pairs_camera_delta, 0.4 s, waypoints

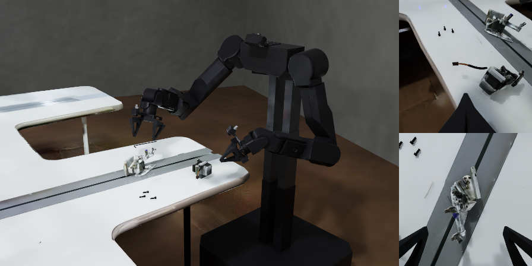R -229 12 1827, -20 98 -3, -85 -16 50, 99. L 89 102 1693, -85 50 14, -10 -43 90, 0. Base. Camera 783, 0 -94 -34

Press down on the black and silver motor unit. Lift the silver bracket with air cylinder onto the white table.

R: position x=-19 y=+26 z=-36 rotation rx=+13.1 ry=-4.7 rz=-7.8 | L: position x=-11 y=-21 z=+39 rotation rx=-3.7 ry=+12.8 rz=+4.1 | base forward=+0 left=+0 turn_left=+0.0
